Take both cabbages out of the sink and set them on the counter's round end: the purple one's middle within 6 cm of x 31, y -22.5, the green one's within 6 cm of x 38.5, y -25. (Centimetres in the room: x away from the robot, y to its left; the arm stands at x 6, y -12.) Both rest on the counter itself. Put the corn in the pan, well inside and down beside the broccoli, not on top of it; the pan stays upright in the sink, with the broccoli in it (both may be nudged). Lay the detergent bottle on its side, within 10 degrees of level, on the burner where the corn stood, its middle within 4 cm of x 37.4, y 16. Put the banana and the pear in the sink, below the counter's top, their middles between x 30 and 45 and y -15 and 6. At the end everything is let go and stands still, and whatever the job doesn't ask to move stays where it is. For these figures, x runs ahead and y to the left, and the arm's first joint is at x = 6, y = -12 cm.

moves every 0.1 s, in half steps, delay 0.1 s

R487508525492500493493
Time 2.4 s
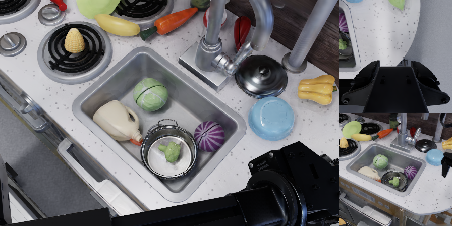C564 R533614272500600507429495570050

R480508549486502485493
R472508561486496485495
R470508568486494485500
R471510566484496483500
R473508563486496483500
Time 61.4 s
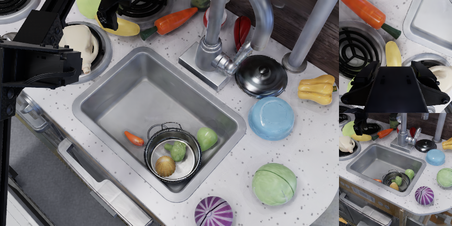C564 R475625362501600500533500594050

R491502504
R492500502
R492500502
R492500502
R495498503
R494500501
hold
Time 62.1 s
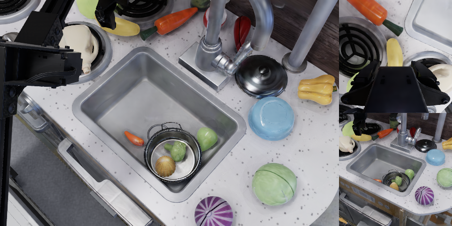C564 R474626363501600500532500595050

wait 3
R498518500
R494534501
R492546502
R491550498
R495532497498500500494
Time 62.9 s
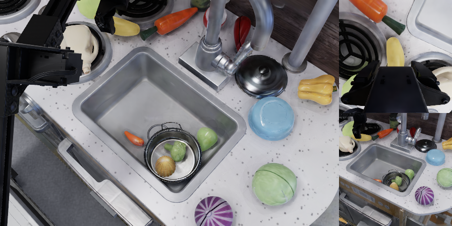C564 R473631364501600500532500595050

R498514498498500500494
R500504500500500500488
R500502500500500500488
R500500500500500500488
R500500500500500500488
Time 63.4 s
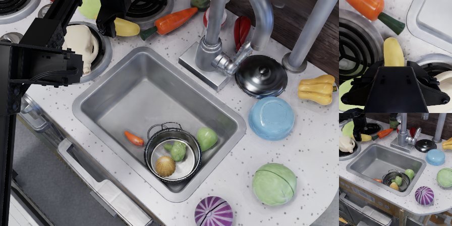C564 R472634364501600499532501595035

R500502500500500500488
R500500500500500500488
R500500500500500500488
R500500500500500500488
R500500500500500500494
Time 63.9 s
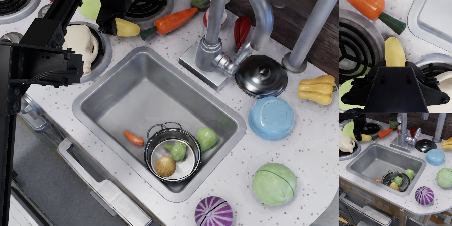C564 R472634364501600500532500595028

R500500500500500500494
R498488498500500500494
R493476497500500500504
R492456500
R492440500
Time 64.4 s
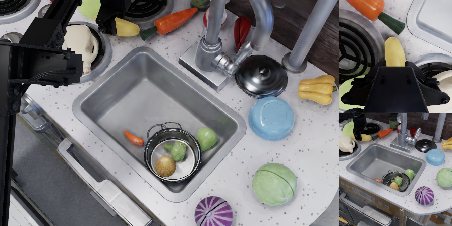C564 R472633363501600498532502595028

R496454501
R501474504
R502490502
R500496502
R500496502
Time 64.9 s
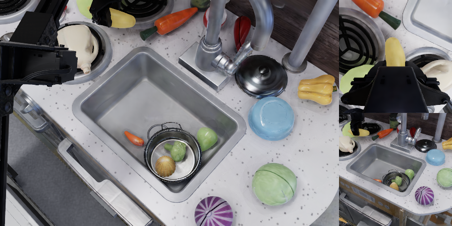C564 R471627363501600498531502595029

R502494502
R500496500
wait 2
R513498475
R527498447
R536494431
R525492456
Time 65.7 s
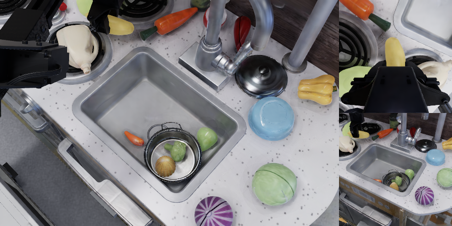C564 R471627357500600498531502595029

R529494455
R533498444
R534498429500502500500
R529496457
R529500455
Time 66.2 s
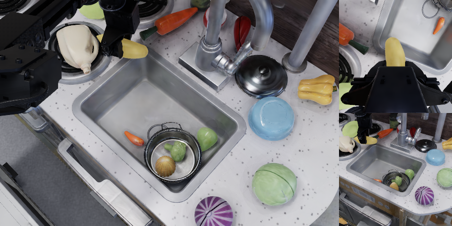C564 R477626345500600498531502595029

R531504444
R532506430
R533530444
R526556460
R516566470
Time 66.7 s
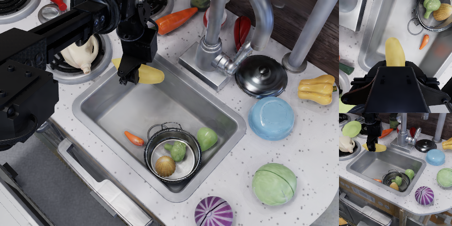C564 R485628333501600500532499595029

R507566478
R503562487
R500554492
R501544494
R501536494
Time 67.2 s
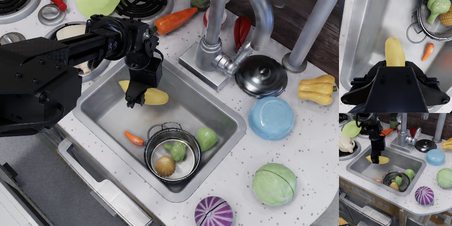C564 R486641331501600500533499595029

R501530494
R501522494
R501520496
R501520496
R501522496
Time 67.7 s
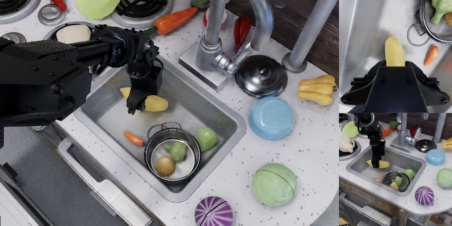C564 R486646330500600500533500595029

R501520496
R503516495
R503510497498500500516
R502506498498500500516
R503504495500500500511
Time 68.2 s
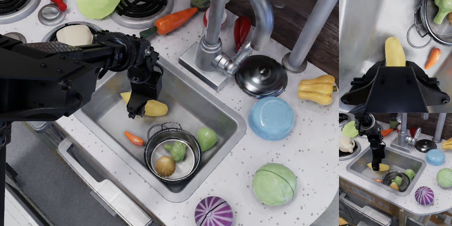C564 R486649330500600499532501595037

R503504497
R502504498
hold
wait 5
R500458500
R500416498
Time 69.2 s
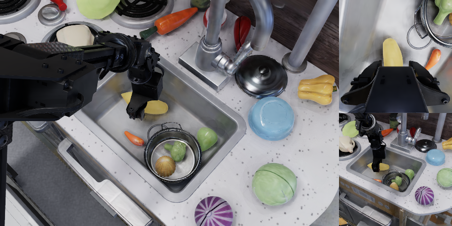C564 R486649329500600499533501595043

R497392497500500500507
R496384499504500499507
R493388495
R492388493
R493430497
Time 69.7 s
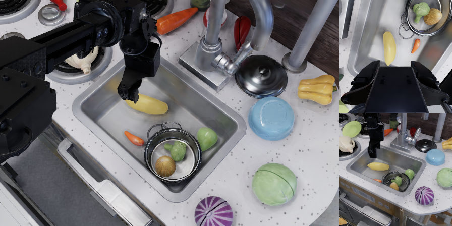C564 R485626327499600497533503594049

R499470504
R498492502
hold
hold
hold
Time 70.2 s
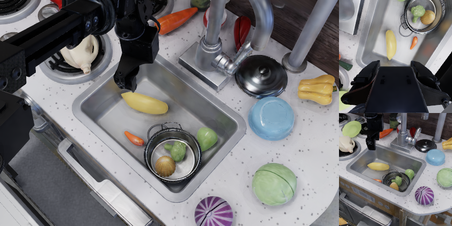C564 R485619328500600500533500595049

hold
hold
hold
hold
hold
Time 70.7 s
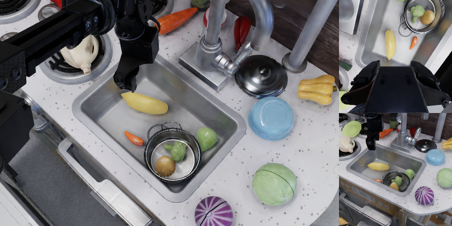C564 R485619328500600500533500595049

hold
hold
hold
hold
hold
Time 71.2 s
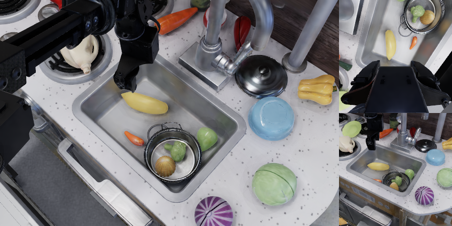C564 R485619328500600500533500595049

done
